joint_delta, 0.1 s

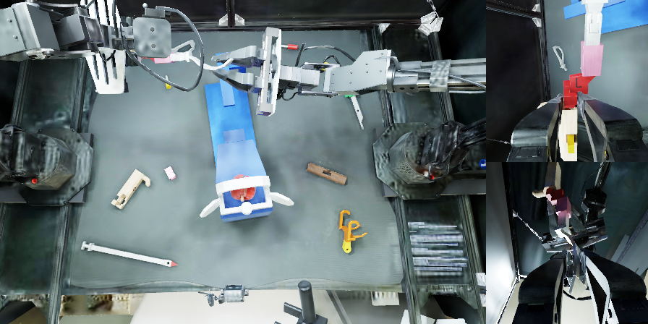R joints -19 -4 37 159 44 7, 100 19 330, 6 99 15, -98 9 -20, 11. L joints 6 -15 3 28 84 10, 138 159 334, 49 -24 -84, -87 -1 -50, 14. Camera -198 -18 812, 25 -1 -97, -2 -100 1

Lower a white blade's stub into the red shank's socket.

R504496500505497494525 L500500500499500500486
